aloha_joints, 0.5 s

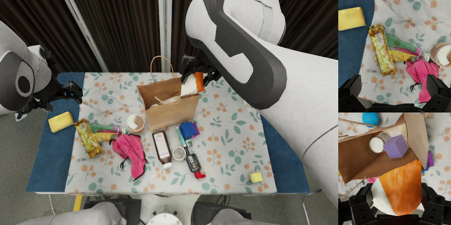R joints 0 -9 11 -121 21 103 -43, 450 -75 340, -18 29 -94, 3 -95 -30, 59. L joints 12 -32 1 -146 1 114 -52, 363 337 311, 0 0 -100, 34 -94 0, 85. Camera 115 -19 878, 38 3 -92, 5 -100 -1
[0.213, -0.561, 0.021, -2.548, 0.012, 1.986, -0.905, 1.00, 0.002, -0.165, 0.196, -2.108, 0.370, 1.806, -0.758, 0.70]

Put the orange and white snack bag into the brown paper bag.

[0.213, -0.561, 0.021, -2.548, 0.012, 1.986, -0.905, 1.00, 0.098, -0.138, 0.328, -2.056, 0.196, 1.931, -0.776, 0.69]
